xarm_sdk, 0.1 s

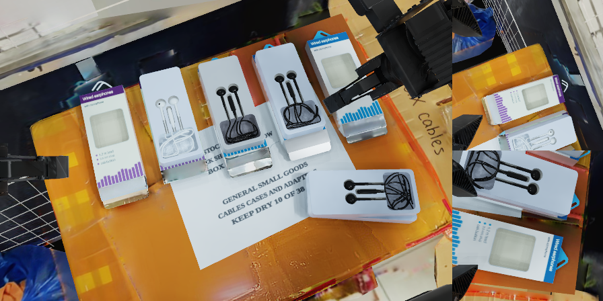R 441 -253 54, 26 8 -96, 25 -97 -1, 88. L 400 255 187, 33 -8 -94, -26 -97 -1, 99. Camera 164 54 698, 34 -10 -94, -28 -96 0
right.set_servo_cartesian([441.1, -253.4, 54.0, -179.6, -15.7, 14.5])
right.set_gripper_position(689)
left.set_servo_cartesian([399.9, 255.5, 187.1, -179.7, -19.9, -14.9])
left.set_gripper_position(778)

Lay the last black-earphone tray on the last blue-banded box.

right.set_servo_cartesian([414.3, -246.4, 58.0, -179.7, -15.1, 23.5])
right.set_gripper_position(731)
left.set_servo_cartesian([399.8, 255.7, 187.2, -179.7, -19.9, -14.9])
left.set_gripper_position(783)
